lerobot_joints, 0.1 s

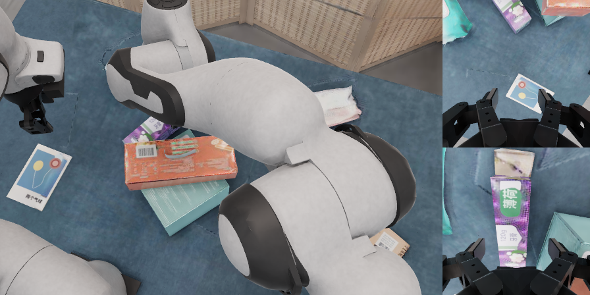R joints 38 37 12 -95 5 127 24, 418 266 91, -20 7 -98, -41 -91 2, 85. L joints -6 -45 41 -160 32 119 24, 276 432 228, 0 0 -100, -88 -48 -1, 55. Camera 42 -29 1006, 35 14 -93, 37 -93 0
{"right_j1.pos": 37.7, "right_j2.pos": 37.1, "right_j3.pos": 12.3, "right_j4.pos": -95.2, "right_j5.pos": 4.6, "right_j6.pos": 126.8, "right_j7.pos": 23.6, "right_grip.pos": 100, "left_j1.pos": -6.4, "left_j2.pos": -45.3, "left_j3.pos": 41.1, "left_j4.pos": -160.2, "left_j5.pos": 32.3, "left_j6.pos": 118.8, "left_j7.pos": 24.4, "left_grip.pos": 65}

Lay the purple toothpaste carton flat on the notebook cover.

{"right_j1.pos": 37.7, "right_j2.pos": 37.8, "right_j3.pos": 12.6, "right_j4.pos": -95.2, "right_j5.pos": 4.9, "right_j6.pos": 128.5, "right_j7.pos": 23.5, "right_grip.pos": 100, "left_j1.pos": -6.4, "left_j2.pos": -45.3, "left_j3.pos": 41.1, "left_j4.pos": -160.2, "left_j5.pos": 32.3, "left_j6.pos": 118.8, "left_j7.pos": 24.4, "left_grip.pos": 66}
